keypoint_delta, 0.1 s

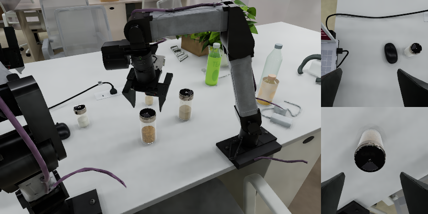R -44 398 574, 9 94 32, 96 -1 -26, 87. L -420 248 511, -37 56 74, 90 0 44, 87. Camera 560, 0 58 82, 100 1 0

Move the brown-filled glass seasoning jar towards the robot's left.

R500503500500501500500500500 L500500500
